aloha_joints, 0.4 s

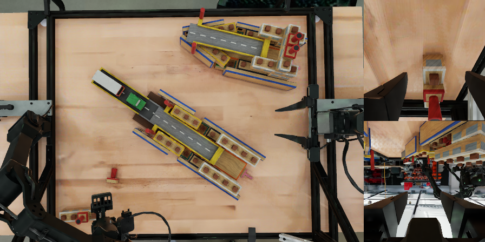R joints 1 12 24 -32 0 0, 4 -246 207, 1 94 -34, -100 1 0, 54. L joints -44 123 96 -78 16 -46, -282 249 64, -2 38 -92, -100 -6 0, 60. Camera -3 -2 851, 2 0 -100, -1 -100 0
[-0.761, 2.153, 1.680, -1.362, 0.286, -0.800, 0.75, 0.010, 0.203, 0.417, -0.551, 0.002, 0.007, 0.67]

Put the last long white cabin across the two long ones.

[-0.782, 2.154, 1.570, -1.250, 0.292, -0.822, 0.74, 0.010, 0.202, 0.416, -0.550, 0.002, 0.007, 0.67]
